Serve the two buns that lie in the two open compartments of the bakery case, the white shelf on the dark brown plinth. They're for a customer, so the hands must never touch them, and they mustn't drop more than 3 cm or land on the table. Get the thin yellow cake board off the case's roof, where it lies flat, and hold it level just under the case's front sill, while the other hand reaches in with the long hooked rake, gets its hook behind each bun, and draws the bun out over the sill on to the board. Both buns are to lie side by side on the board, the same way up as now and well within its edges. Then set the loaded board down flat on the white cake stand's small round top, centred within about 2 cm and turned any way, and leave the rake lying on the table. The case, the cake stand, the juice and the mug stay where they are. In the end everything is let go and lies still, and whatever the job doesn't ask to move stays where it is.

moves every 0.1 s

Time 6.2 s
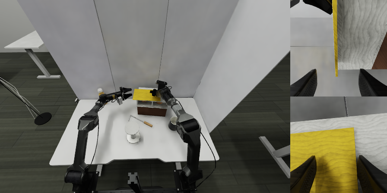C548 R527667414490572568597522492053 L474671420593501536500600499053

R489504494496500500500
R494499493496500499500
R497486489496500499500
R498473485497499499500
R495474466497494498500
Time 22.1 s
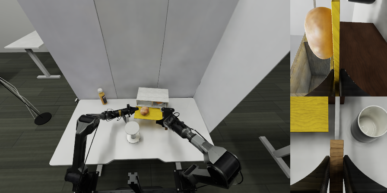C548 R540675352505587549600500490016 L489690390594507534495600492004

R502492545 L514501502498502497497
R502493546 L512501502499502497497
R502496547501500499490 L507501502
R502497548 L503501502
R502498545 L501501502
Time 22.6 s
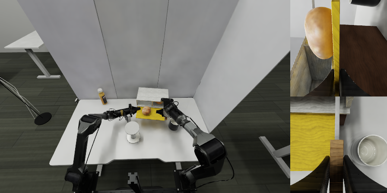C548 R541673371505587549600499490016 L492690390595506532497600492004

R502499541 L501501502
R501499530 L501502502
R500499521 L501502501
R500508512499499500490 L501502501
R499517507498500501490
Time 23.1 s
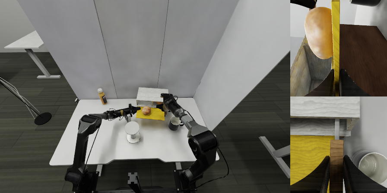C548 R542674380505587549600499491016 L492690390595506532497600491004

R499523505497500501490
R498527503497500501490
R498521497497500500490
R497512493
R494505483498500500490
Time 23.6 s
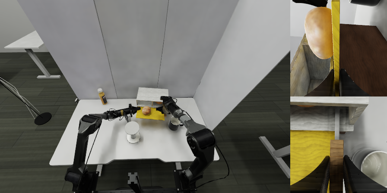C548 R542682379505589545600499491016 L493690391595506532497600491004

R491501474
R489497467499500501490
R489496464498500500490
R491497464
R492498464
